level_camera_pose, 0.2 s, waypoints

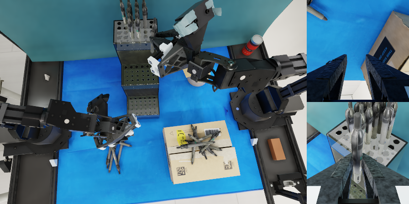R 3 367 285, -68 31 67, 71 4 70, 8. L -92 617 60, 33 94 -3, 83 -27 49, 22. Camera 779, 0 96 29, 100 0 0
R501592321432531567571504570008 L477654265533594497583473549022

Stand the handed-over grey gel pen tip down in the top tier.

R501588325431532565570504572000 L472661264523597497576483563023
